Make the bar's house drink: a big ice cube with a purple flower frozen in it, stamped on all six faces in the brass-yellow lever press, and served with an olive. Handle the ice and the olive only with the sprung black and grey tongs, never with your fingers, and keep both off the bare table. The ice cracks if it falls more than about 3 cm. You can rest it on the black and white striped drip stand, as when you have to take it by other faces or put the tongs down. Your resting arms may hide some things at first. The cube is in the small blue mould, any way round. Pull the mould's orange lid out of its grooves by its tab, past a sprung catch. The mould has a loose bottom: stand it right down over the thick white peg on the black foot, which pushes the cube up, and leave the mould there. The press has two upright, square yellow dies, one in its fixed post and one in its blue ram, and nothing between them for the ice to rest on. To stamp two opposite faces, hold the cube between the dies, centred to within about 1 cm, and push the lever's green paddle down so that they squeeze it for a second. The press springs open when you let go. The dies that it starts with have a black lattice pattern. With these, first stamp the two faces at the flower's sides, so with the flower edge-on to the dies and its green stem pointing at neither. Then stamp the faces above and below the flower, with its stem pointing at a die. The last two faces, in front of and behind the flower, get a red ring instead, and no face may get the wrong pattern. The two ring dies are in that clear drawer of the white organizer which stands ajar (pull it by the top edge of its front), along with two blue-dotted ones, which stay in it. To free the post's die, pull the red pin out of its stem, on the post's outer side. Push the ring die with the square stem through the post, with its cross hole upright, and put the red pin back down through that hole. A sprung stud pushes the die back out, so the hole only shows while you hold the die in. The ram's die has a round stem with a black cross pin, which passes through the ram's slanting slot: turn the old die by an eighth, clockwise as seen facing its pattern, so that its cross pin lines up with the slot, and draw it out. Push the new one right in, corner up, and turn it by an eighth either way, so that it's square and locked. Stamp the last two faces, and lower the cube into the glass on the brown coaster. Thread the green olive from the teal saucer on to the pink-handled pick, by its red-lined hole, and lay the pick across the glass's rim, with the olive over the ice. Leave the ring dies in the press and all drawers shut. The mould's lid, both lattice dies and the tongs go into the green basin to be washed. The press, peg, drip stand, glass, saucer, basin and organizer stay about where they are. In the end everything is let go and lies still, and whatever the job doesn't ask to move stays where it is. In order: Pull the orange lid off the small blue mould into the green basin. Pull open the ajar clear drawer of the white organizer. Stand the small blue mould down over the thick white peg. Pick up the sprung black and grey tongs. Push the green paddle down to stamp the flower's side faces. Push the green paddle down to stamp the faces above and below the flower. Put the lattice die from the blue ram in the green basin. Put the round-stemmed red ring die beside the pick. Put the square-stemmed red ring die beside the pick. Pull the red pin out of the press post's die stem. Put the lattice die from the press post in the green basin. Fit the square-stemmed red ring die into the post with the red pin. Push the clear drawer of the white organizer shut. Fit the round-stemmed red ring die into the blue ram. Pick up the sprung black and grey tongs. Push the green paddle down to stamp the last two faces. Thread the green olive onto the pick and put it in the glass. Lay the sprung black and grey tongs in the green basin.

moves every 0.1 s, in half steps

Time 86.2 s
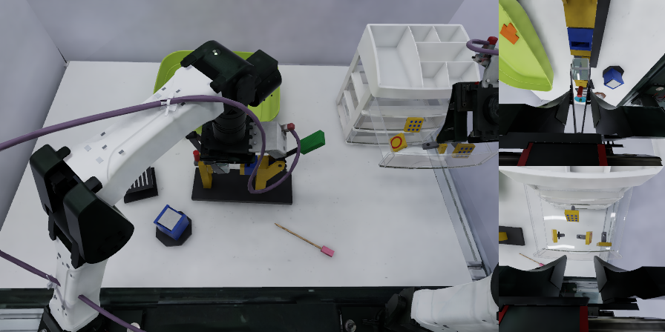C561 R605618334499586551600500503059 L484633332497599512496512401042

hold
L500494500
L500494500
L500496500
L500496500
L500496500
L500496500
L500496500
L500496500
L500496500
L500496500
L500496500
L500496500
L500496500
L500496500
R478494500500498500460 L500496500
R455488501500496500460
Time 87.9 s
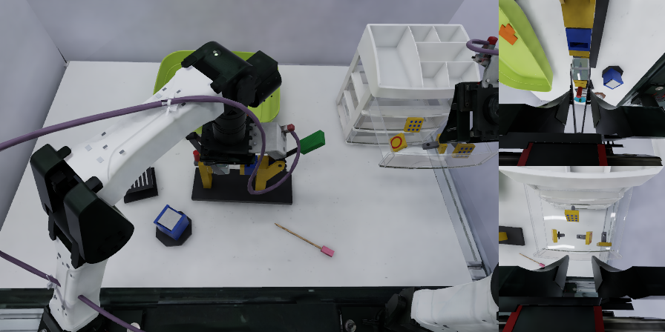C561 R605618335499586551600500503036 L484634332497599512496512401042

R431482500498494501460
R412474495498494501478
R412470490498498501482
R414464490500502500494
R417462493501504497500
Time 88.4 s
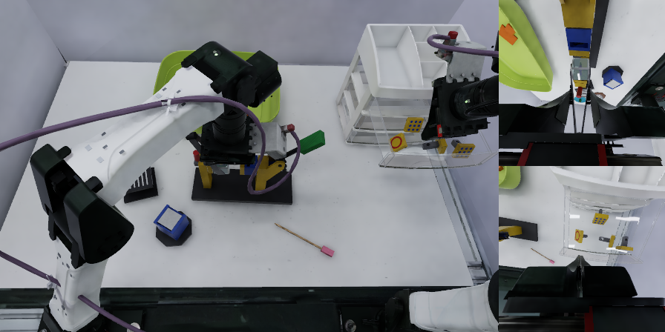C561 R587615335493587549599501512000 L484634332497599512496512401042

R420460494501504497500
R418460494501504497500
R420462494502504499500
R420466494
R420472494499504498500
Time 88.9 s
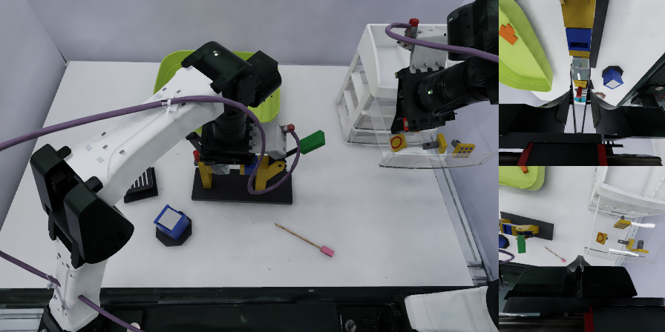C561 R569609334491587549599500517000 L484634332497599512496512401042

R419476496
R420480500497506497500
R419490503497506497500
R419498503494506496500
R420498500496506495500
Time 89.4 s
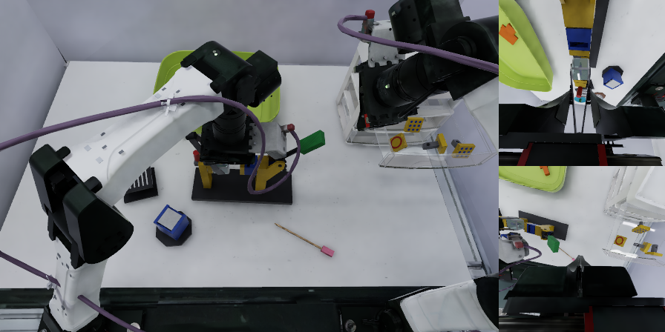C561 R551606333489587548598500521000 L484633332497599512496512401042

R424502503497506497500
R435508505498506496500
R448514506498508496500
R460512508500508496500
R465508510501508497500
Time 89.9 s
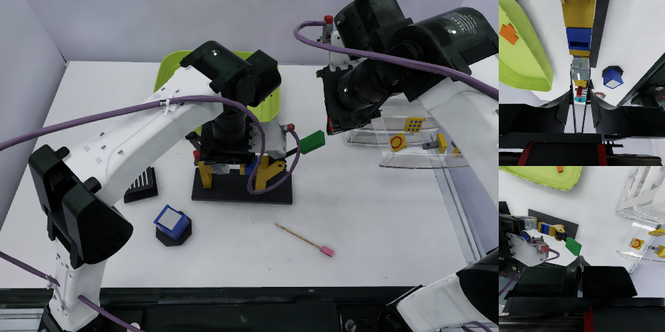C561 R538608331489588546597500523000 L484633332497599512496512401042

R477504512503506497500
R479504513503506497500
R484504513503506497500
R482506514503504497500
R480506515504504498500
